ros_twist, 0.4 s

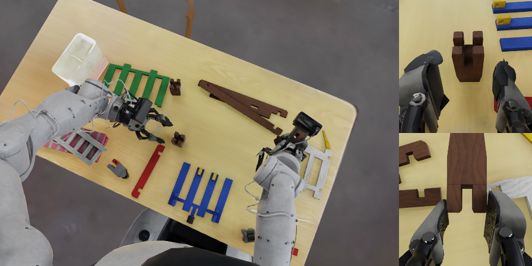R 489 -155 67, 69 -17 -71, -25 -97 0, 36. L 353 219 73, 1 -97 -25, -100 0 -3, 46. Camera 204 42 920, 22 9 -97, 39 -92 0

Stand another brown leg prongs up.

right_twist: {linear: {x: 0.006, y: 0.010, z: 0.004}, angular: {x: 0.03, y: -0.01, z: 0.02}}
right_gripper: {position: 0.000}
left_twist: {linear: {x: 0.000, y: 0.000, z: 0.000}, angular: {x: 0.00, y: 0.00, z: 0.00}}
left_gripper: {position: 0.047}
